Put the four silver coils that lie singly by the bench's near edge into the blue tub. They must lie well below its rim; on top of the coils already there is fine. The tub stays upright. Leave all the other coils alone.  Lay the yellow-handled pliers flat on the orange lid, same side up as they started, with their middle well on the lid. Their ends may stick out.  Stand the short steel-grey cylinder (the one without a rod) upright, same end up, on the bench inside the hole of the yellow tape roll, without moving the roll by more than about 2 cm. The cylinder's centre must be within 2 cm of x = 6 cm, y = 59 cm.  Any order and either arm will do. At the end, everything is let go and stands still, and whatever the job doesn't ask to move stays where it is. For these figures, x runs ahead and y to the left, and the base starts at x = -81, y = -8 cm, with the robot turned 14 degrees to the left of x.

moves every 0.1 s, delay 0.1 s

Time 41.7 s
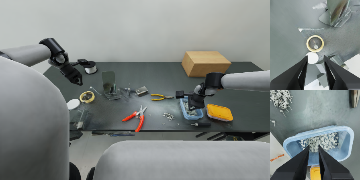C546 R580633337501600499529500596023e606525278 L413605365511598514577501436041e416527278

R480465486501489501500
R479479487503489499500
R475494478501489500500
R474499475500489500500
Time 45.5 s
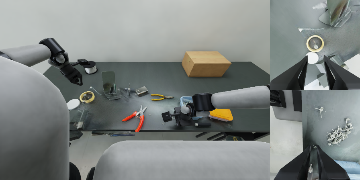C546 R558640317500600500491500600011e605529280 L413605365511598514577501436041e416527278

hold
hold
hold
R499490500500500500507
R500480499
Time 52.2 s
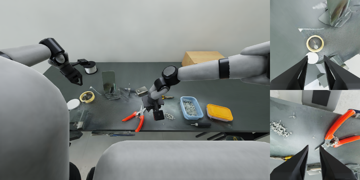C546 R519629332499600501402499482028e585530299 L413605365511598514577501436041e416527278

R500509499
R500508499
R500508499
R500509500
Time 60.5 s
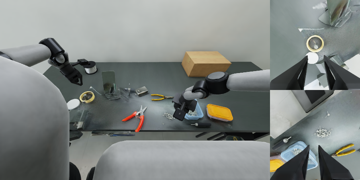C546 R555623326499600502417498555023e606519274 L413605365511598514577501436041e416527278

R473501484499509499500
R464501479498509500500
R474501483497505501500
R483509486497504500500
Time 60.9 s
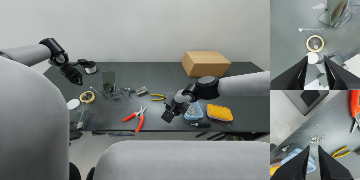C546 R544623323499600503423497564023e605520278 L413605365511598514577501436041e416527278

R486514487498506499500
R482515485498505500500
R482511485497503501500
R490511490
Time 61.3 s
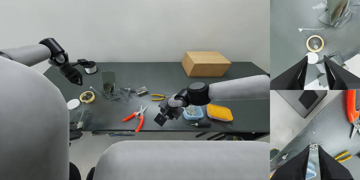C546 R539627320501600502429499570023e603525282 L413605365511598514577501436041e416527278

R495511493
R498511495
R500510496
R500508496
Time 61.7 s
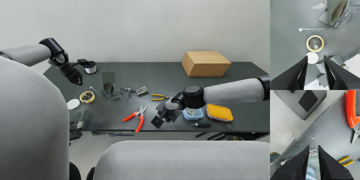C546 R537631319499600501429499571023e602527284 L413605365511598514577501436041e416527278

R500507497
R501508497
R501508497
R501505496
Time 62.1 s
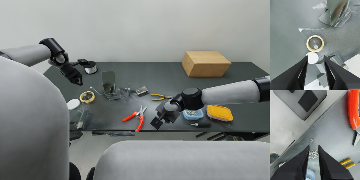C546 R537633319499600501429499571023e601529285 L413605365511598514577501436041e416527278

R501502497
R500501497
R500501497
R500501497
R500501498
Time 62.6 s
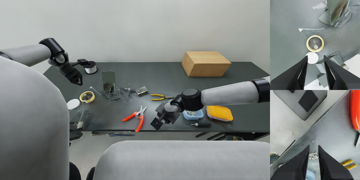C546 R537634318500600500429499571023e601530285 L413605365511598514577501436041e416527278

hold
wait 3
R501506498500500500505
R501512497500500499505
R502513497
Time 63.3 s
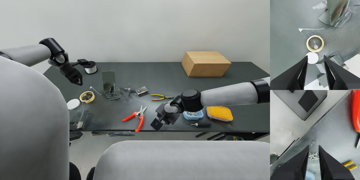C546 R537636318500600501429499571025e601531286 L413605365511598514577501436041e416527278

R500509499
R500505501
R500504500
R500501500500500500478
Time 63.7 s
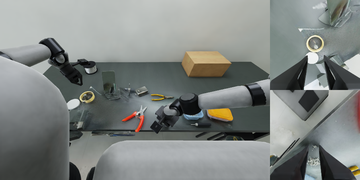C546 R537640317500600500429500571027e600533287 L413605365511598514577501436041e416527278

R500500501500500500478
R501499501500500500490
hold
hold
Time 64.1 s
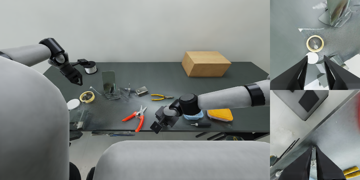C546 R537640317500600500429500571010e600533287 L413605365511598514577501436041e416527278

hold
R501490501
R501480501
R503464502500503500491
R505453502500505500491
R517463511500507500491
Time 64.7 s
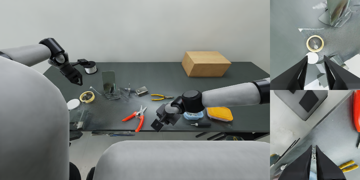C546 R538632317500600500431499572010e602529284 L413605365511598514577501436041e416527278

R528478516500508499491
R534488516499509499491
R533493514499508499491
R533494518500508499491
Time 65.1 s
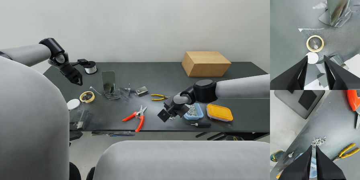C546 R547624323499600501438499579010e605522277 L413605365511598514577501436041e416527278

R533496517499508500491
R533497517499508500491
R533498517499508500491
R531499515499508500491
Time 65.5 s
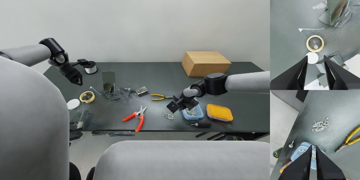C546 R561623331501600502447498585010e608520273 L413605365511598514577501436041e416527278

R531500515499508501491
R530501515499508501491
R529502513499508500491
R517501507499505500491
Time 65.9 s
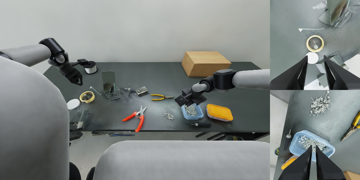C546 R574624338501600502457499590010e609521272 L413605365511598514577501436041e416527278

R507507503
R503512502
R503514502499501501491
R500511503
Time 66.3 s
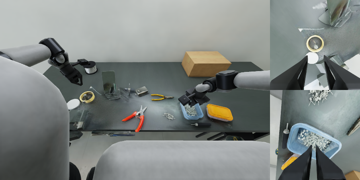C546 R579628339502600500461500592010e609523273 L413605365511598514577501436041e416527278

R499507504
R500506503
R499505502
R499505503
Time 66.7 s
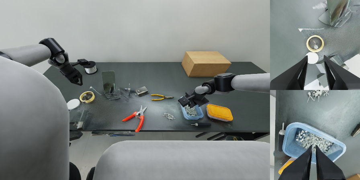C546 R580631340501600500461500592010e609525275 L413605365511598514577501436041e416527278

R499505503500500501491
R499504503
R497501502
R497499502
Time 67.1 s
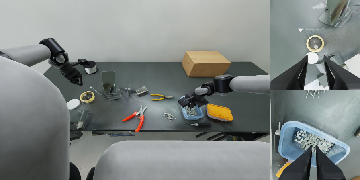C546 R581634340501600500462501592010e609526276 L413605365511598514577501436041e416527278

R497498502
R497498502
R497498501
R497498501
R498498501
R498498501
R498499500
hold
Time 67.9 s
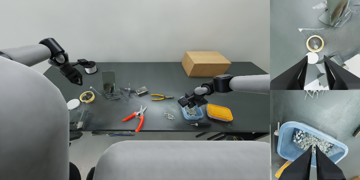C546 R581634341500600500461500592009e609527276 L413605365511598514577501436041e416527278

hold
R500499500500500500515
R500499500500500500515
R500499500500500500513
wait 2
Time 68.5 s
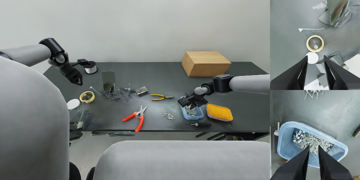C546 R581634341500600500461500592022e608526276 L413605365511598514577501436041e416527278

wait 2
R493480504500503500500
R485461508500505500500
R476465516500507500500
R474482522501509499500
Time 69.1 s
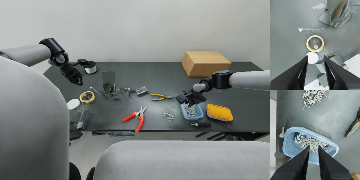C546 R576626343500600501465499594022e608525276 L413605365511598514577501436041e416527278

R469497517499509500500
R465502513497508501540
R468501517498509500540
R468501517499509500535
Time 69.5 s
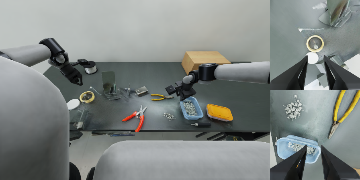C546 R564623352500600502477498597046e603527283 L413605365511598514577501436041e416527278

R478501507498505500515
R479501508498506500506
R478501513498509500500
R468501517498509501500
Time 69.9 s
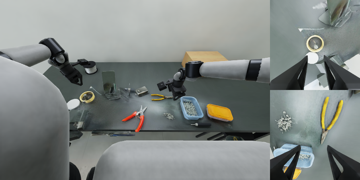C546 R555623358501600503487497599070e598531291 L413605365511598514577501436041e416527278

R475501507497504501500
R481504505498504500500
R486505507498506500500e488513510
R483505508498505500500
